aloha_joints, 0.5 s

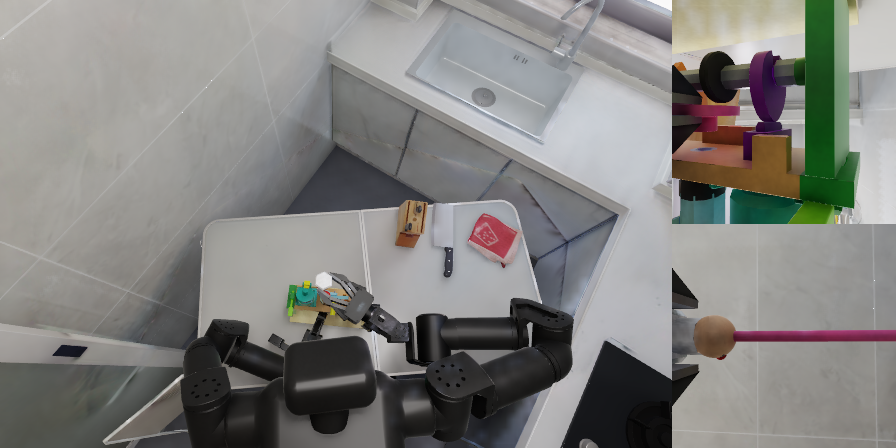R joints -53 -72 99 -151 139 13 34, 282 -9 399, 64 77 3, -77 64 1, 42. L joints -40 22 -125 -105 -162 -70 -88, 258 9 93, 89 -46 -2, 1 -3 100, 8. Camera 76 -20 1373, 35 -2 -93, -8 -100 0
[-0.704, 0.390, -2.182, -1.826, -2.821, -1.219, -1.531, 0.08, -0.928, -1.264, 1.735, -2.638, 2.433, 0.224, 0.593, 0.39]

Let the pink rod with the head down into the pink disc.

[-0.704, 0.390, -2.182, -1.826, -2.821, -1.219, -1.531, 0.05, -0.899, -1.280, 1.753, -2.604, 2.479, 0.288, 0.575, 0.28]
